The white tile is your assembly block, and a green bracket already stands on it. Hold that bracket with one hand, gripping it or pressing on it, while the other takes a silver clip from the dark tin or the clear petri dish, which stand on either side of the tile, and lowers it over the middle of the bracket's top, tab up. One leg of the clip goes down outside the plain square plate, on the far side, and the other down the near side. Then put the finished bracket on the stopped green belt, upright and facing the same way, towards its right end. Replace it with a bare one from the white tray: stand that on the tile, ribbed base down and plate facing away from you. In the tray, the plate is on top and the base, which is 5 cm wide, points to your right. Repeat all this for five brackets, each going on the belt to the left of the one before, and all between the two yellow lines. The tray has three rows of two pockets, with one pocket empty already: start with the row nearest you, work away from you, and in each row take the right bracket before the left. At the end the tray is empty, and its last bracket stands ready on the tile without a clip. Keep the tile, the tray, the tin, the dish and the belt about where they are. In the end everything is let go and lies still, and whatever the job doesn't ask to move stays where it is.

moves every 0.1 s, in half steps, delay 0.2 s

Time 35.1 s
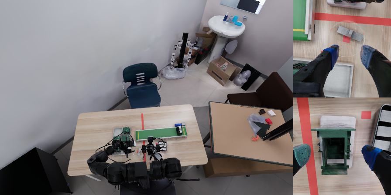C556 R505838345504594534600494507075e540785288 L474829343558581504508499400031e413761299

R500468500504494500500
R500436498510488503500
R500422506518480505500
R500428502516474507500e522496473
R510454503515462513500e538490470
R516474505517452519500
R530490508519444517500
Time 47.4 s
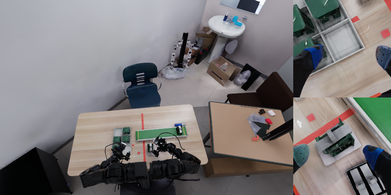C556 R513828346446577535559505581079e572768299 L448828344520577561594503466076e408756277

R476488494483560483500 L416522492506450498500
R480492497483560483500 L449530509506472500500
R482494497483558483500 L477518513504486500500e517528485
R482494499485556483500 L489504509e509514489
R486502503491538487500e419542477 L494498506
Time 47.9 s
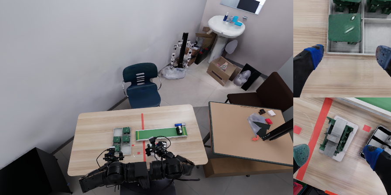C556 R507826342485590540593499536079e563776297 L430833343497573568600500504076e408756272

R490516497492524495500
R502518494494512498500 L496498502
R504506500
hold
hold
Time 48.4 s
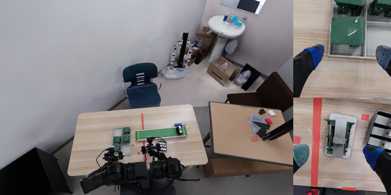C556 R504827342498592538598494519079e550783295 L429833343497573569600500505076e409757271

hold
R499516510494512500491
R499532518490524497491
R499546512492520497494e445514482
R502552504496510500500
R502544494
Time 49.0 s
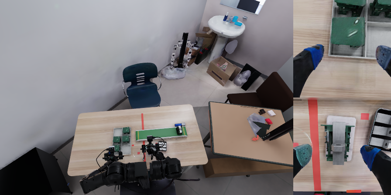C556 R504833345503594534600494507070e545784293 L429833343497573569600500505076e409757271

R502528498
R498512500500498500460e477504484
R500504500500498500460e481504485
R496500498498500502460
R498500498498500500460
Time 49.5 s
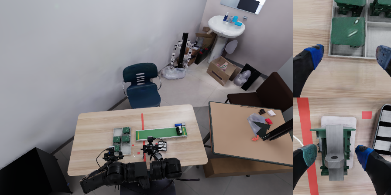C556 R504838345504594535600493507050e540785291 L429833343497573569600500505076e409757271

R500500498498500500460
R498500498498500502460
R500462502
R500424506
R531422544506498500490e509498515
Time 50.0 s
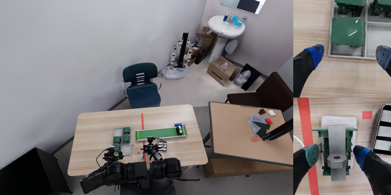C556 R504837343503596529600495507050e540785291 L429833343497573569600500505076e409757271

R557438572508496501490e513496523
R589468582506500498490
R596484589506498500490
R606496591
R604496589504498496490
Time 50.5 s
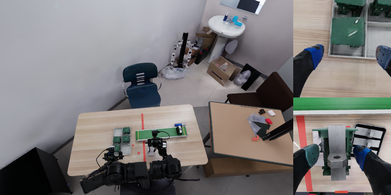C556 R518825358501595531599496510050e545783298 L429833343497573569600500505076e409757271

R602496589
R604496589502498498490
R591508572
R578518555502500498490
R550532525
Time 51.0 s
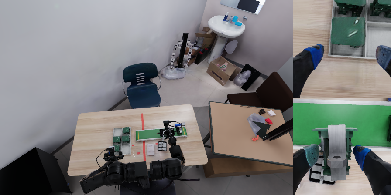C556 R543825379501594533599494513050e552778310 L429833343497573569600500505076e409757271

R533536510
R516522505
R506504504
R499494508
R499492510
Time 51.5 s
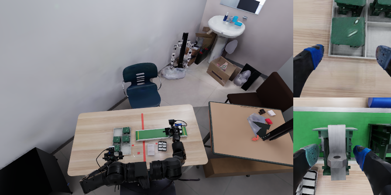C556 R551832380502595531599494512050e553775315 L429833343497573569600500505076e409757271

R499494508
R499494508
R499494508
R500496504
hold
hold
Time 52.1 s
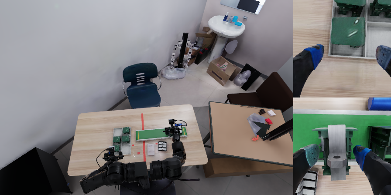C556 R551831382501594533599494512050e553775315 L429833343497573569600500505076e410758271

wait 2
R500506500 L499518508500504500500
R500512500 L497536516
R502516498 L492546524500502500500
R500514500 L494548528
R498508502500500502514 L496536524
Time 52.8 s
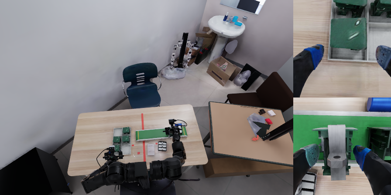C556 R551833382502594533599494512050e553775315 L429838346499572569600500502076e411761272

R498502502500500500514 L497526516
R500500502500500500512 L500514506500500500460
L500506500500500500460
L502502500500502500460
L502502500500500500460
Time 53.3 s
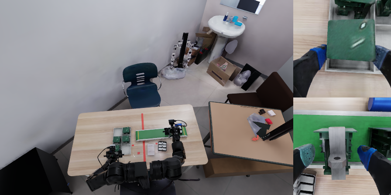C556 R551834382501594533599494513063e552775315 L428843350498572569600500503061e415767274

L502502500500500500460
L502502500500500500460
R501474488
R502448476
R506432474 L505462490
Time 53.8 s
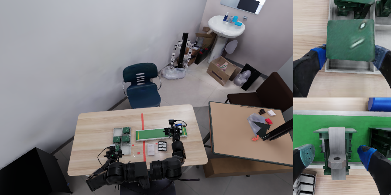C556 R550832381501595533599494514063e553775314 L428843350498572569600500502061e413765274

R508430474 L505420484
R488436469508486503500 L527400490512522507490
R476444462514472503500 L548402499521542511490
R463464457518458503519 L570430499527556516490
R454474461522452503519 L578450501533566522490e494484498
